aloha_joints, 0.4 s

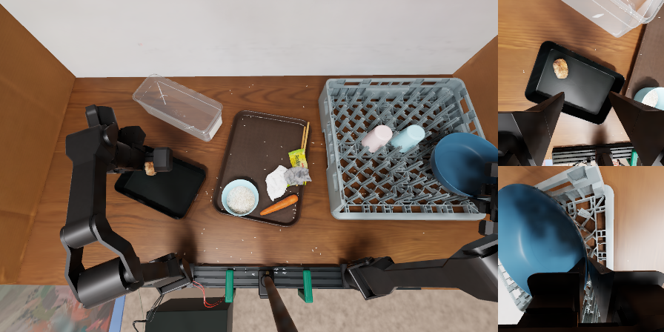R joints -64 104 84 -58 -16 35, 211 -573 142, 33 -6 -94, -94 12 -33, 2. L joints 21 91 75 -65 8 19, 303 340 161, 20 -7 -98, 1 -100 7, 69. Camera 63 38 798, 35 2 -94, 0 -100 -2
[0.362, 1.589, 1.311, -1.129, 0.140, 0.334, 0.80, -1.110, 1.817, 1.472, -1.020, -0.272, 0.610, 0.03]

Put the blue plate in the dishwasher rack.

[0.362, 1.589, 1.311, -1.129, 0.140, 0.334, 0.80, -1.110, 1.825, 1.430, -0.968, -0.272, 0.614, 0.31]
